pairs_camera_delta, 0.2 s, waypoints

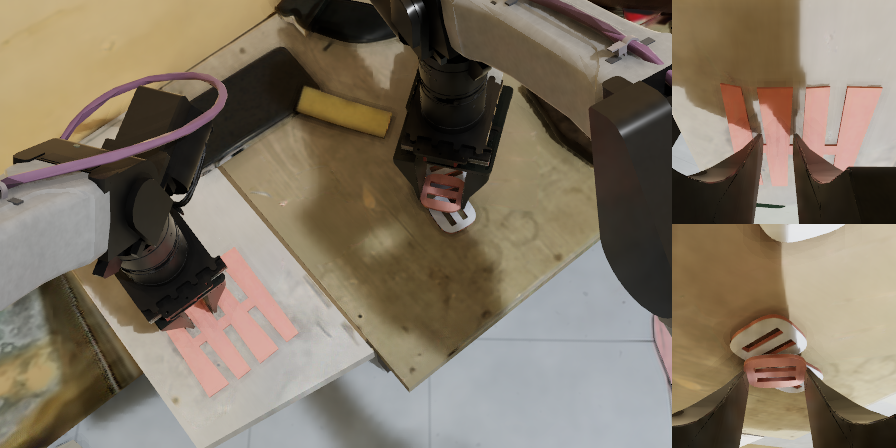R 107 -37 769, 13 42 90, 95 22 -24, 41. L -134 79 736, -2 29 96, 79 -58 19, 22. Camera 708, -9 -41 -91

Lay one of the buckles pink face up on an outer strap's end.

R: position x=-6 y=-3 z=-1 rotation rx=+0.2 ry=-1.2 rz=+1.1 grip=-6 | L: position x=+2 y=-13 z=-6 grip=-1
